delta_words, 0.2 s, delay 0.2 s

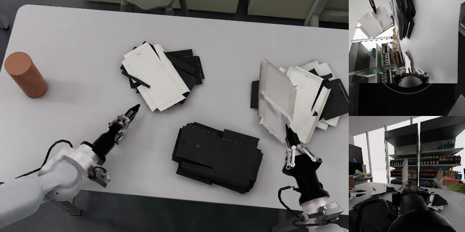R 279 952 343, -22 5 97, 97 -1 23, 1. L -108 1078 442, 56 22 80, -25 96 -8, 25. Camera 1117, 0 93 36, 100 0 0

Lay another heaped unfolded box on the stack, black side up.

R left 19 up 12 near 29 tipaway 3 ccw 3 tipright 17 close 1 L right 1 down 1 near 2 tipaway 0 close 1
